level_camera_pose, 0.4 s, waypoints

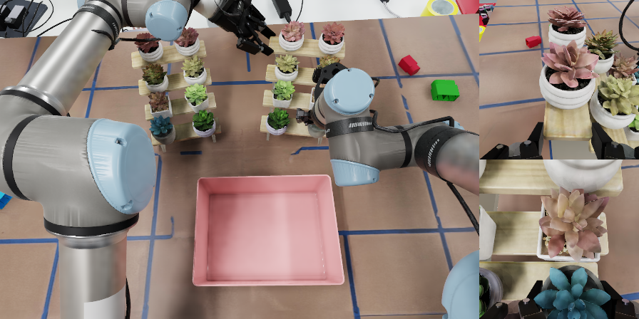R 181 717 425, 5 93 36, 99 0 -13, 61. L 54 624 614, 76 64 -11, -14 0 -99, 51. Camera 802, -4 91 41, 100 4 0
R545679356505593536599500487061 L514656404576564489486500401051

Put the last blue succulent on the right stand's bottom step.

R545680357505593537599500487077 L514656404576564489486500401011
